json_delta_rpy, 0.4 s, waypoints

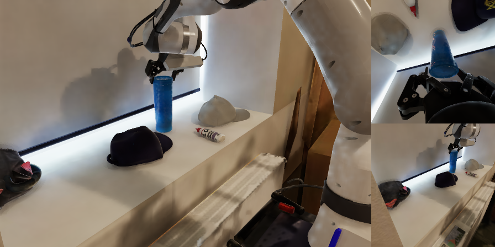R 762 -300 205, 48 -22 -85, 41 91 0, 88. Camera -60 630 497, 57 -74 -35, -80 -60 0

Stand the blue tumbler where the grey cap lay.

{"arm": {"position": {"x": -1.7, "y": 0.9, "z": 0.4}, "rotation": {"roll": 0.0, "pitch": 0.0, "yaw": -0.4}, "grip": 0.44}}
